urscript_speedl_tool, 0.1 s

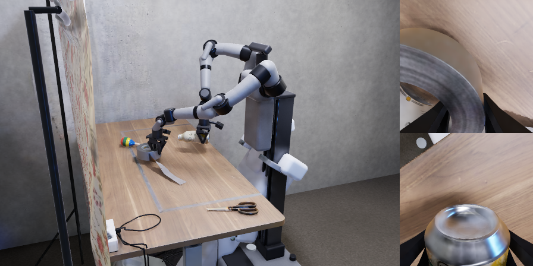R 22 735 1905, 0 100 0, -19 0 -98, 63. L -231 761 1785, -7 100 3, 90 7 -43, 33. Camera 818, 0 34 94, 100 0 0

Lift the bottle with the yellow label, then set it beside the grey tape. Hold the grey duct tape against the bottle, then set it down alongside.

speedl(in_tool([0.007, 0.003, 0.000, 0.00, 0.00, 0.00]), a=5) # right
rq_move(190) # right
speedl(in_tool([0.000, 0.000, 0.000, 0.00, 0.00, 0.00]), a=5) # left
rq_move(255) # left
